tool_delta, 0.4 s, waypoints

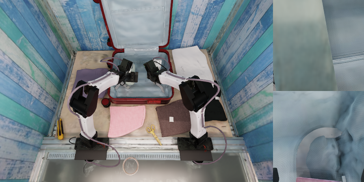R 126 861 638, 19 70 69, 98 -11 -17, 75. L -61 850 598, 22 81 54, 97 -14 -18, 90. Camera 947, -2 87 50, 100 2 0

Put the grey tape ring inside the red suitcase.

R545502480502512505501 L512516463497507504501
